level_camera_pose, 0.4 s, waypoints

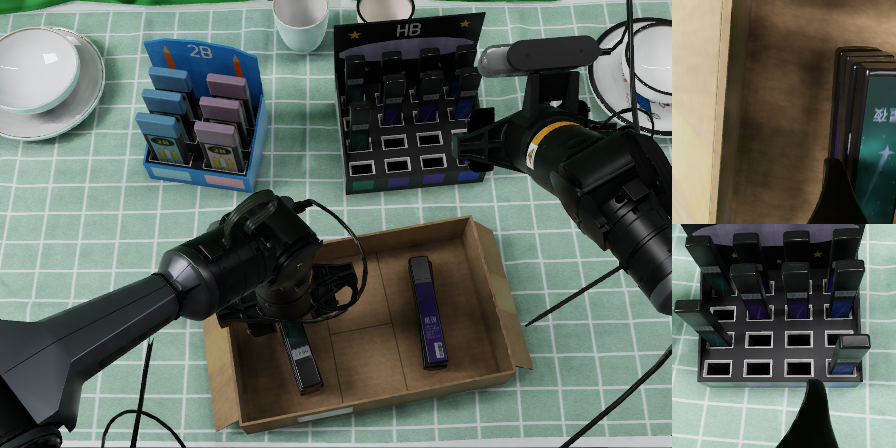R 162 636 378, -12 76 64, 99 5 12, 60. L -57 789 232, 1 100 -1, 95 -1 32, 40. Camera 851, -1 92 39, 100 1 0
R540659344488576564599505512060 L486697308501600499595499532040

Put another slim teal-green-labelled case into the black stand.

L485699309501600500595499531040
